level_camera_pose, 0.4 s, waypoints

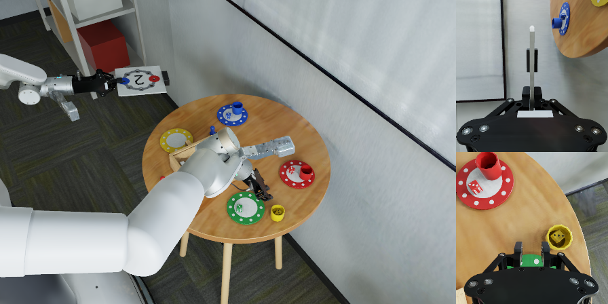R 123 843 593, 53 84 12, 22 0 -98, 23. L -331 762 954, 96 9 28, -9 100 -3, 4. Camera 911, 2 75 66, 100 -2 0
R531711398553584512522500402023 L417691489596509528491600497004

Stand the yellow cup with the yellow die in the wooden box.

R539713394553584511520500402022 L417691489596509528491600497000
